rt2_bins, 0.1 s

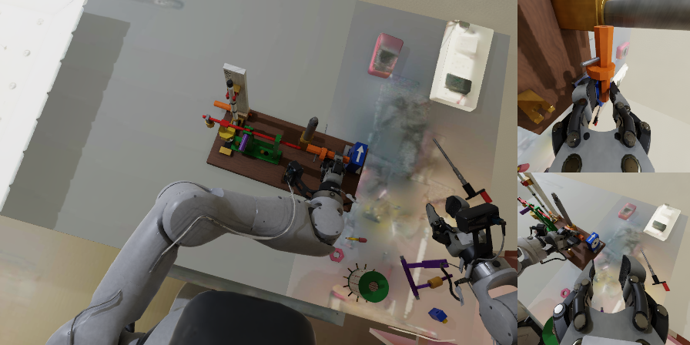R 436 -354 270, 76 48 -43, 53 -85 0, 44. L 527 -137 117, 86 -6 -50, 50 -3 87, 19. Camera 242 4 1031, 21 6 -98, 26 -97 0

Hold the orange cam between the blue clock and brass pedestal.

0 128 128 128 128 128 128 161 128 128 128 128 128 128 255
